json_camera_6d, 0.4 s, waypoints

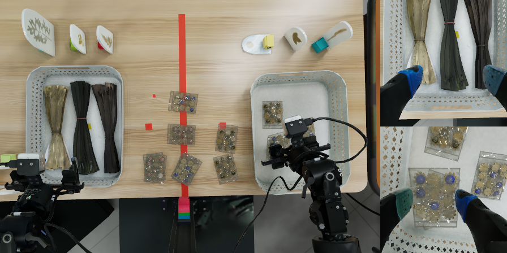R 248 45 775, -9 -27 96, 97 -25 1, 47. L -316 83 697, -1 -58 82, 100 0 1, 69. Camera 855, 1 0 -100
{"right": {"position": [0.248, 0.045, 0.775], "rotation": [-0.240, -0.928, -0.286, 0.967, -0.255, 0.015], "gripper": 0.047}, "left": {"position": [-0.316, 0.083, 0.697], "rotation": [0.001, -0.818, -0.575, 1.000, -0.004, 0.008], "gripper": 0.069}}

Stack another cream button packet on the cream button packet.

{"right": {"position": [0.304, 0.020, 0.798], "rotation": [-0.193, -0.937, -0.290, 0.978, -0.206, 0.015], "gripper": 0.003}, "left": {"position": [-0.316, 0.083, 0.697], "rotation": [0.001, -0.819, -0.574, 1.000, -0.004, 0.007], "gripper": 0.070}}
